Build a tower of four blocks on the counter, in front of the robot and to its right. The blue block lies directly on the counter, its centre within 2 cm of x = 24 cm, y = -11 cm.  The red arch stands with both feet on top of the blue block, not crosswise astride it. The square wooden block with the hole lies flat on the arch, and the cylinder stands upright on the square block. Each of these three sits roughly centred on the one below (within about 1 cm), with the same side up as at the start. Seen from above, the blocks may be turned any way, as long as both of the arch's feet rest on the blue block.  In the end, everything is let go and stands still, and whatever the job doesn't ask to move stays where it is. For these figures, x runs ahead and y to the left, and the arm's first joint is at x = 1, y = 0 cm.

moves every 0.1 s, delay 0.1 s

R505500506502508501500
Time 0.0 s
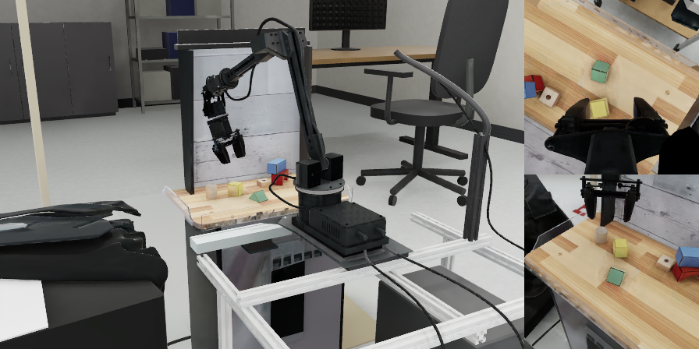C517 R483585562530594486440508421052

R508500511503514501500
R512500516504517501500
R513501516505518502500
R511501516505518502500
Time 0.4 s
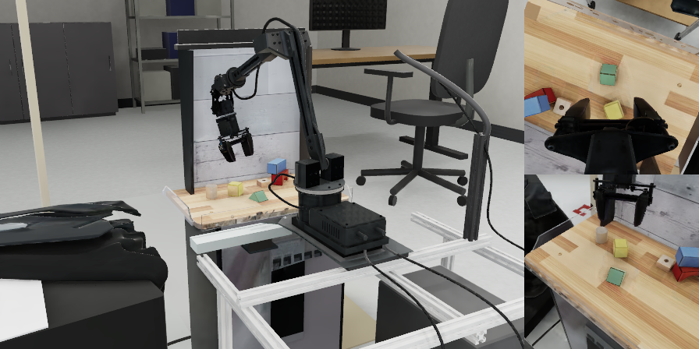C517 R489585567526595485422511438052

R511500516504518502500
R510500517504518503500
R511500517505518502500
R511501516505518502500
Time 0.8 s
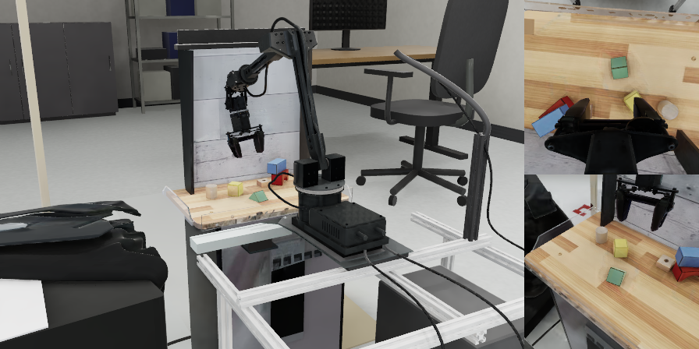C517 R494584572520597485410512458052

R510501516504517502500
R511501517504517502500
R511501517504518502500
R511502516504518502500
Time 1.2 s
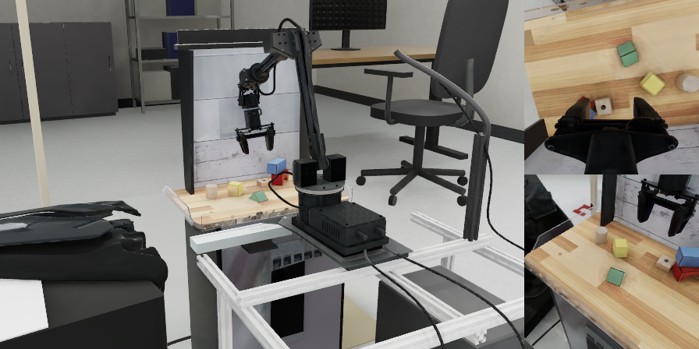C517 R500584579512598487401511487052

R511502517504517502500
R511503516504517502500
R510503517505518502500
R510504516504518502500
